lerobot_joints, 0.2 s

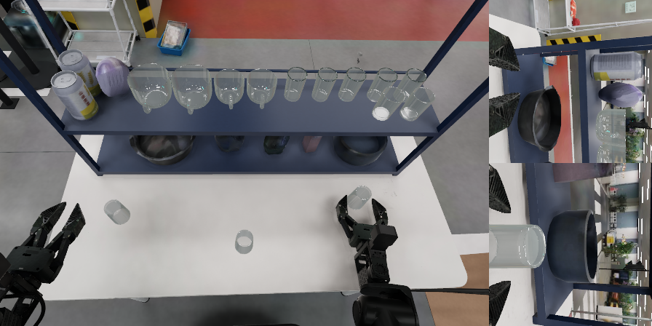R joints 13 -10 -7 -86 -13 -9 -1, 489 -378 34, 97 -16 -21, -17 -99 0, 79. L joints 37 16 34 -133 28 22 -21, 401 390 205, 96 -13 -26, -14 -99 0, 28. Camera 148 16 849, 49 -5 -87, -3 -100 3
{"right_j1.pos": 12.8, "right_j2.pos": -9.7, "right_j3.pos": -7.2, "right_j4.pos": -86.5, "right_j5.pos": -13.1, "right_j6.pos": -9.2, "right_j7.pos": -1.1, "right_grip.pos": 84, "left_j1.pos": 37.3, "left_j2.pos": 15.9, "left_j3.pos": 33.8, "left_j4.pos": -133.4, "left_j5.pos": 27.8, "left_j6.pos": 22.2, "left_j7.pos": -20.7, "left_grip.pos": 30}

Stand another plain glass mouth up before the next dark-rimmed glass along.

{"right_j1.pos": 12.8, "right_j2.pos": -9.7, "right_j3.pos": -7.2, "right_j4.pos": -86.5, "right_j5.pos": -13.1, "right_j6.pos": -9.2, "right_j7.pos": -1.1, "right_grip.pos": 41, "left_j1.pos": 37.3, "left_j2.pos": 15.9, "left_j3.pos": 33.8, "left_j4.pos": -133.4, "left_j5.pos": 27.8, "left_j6.pos": 22.2, "left_j7.pos": -20.7, "left_grip.pos": 31}
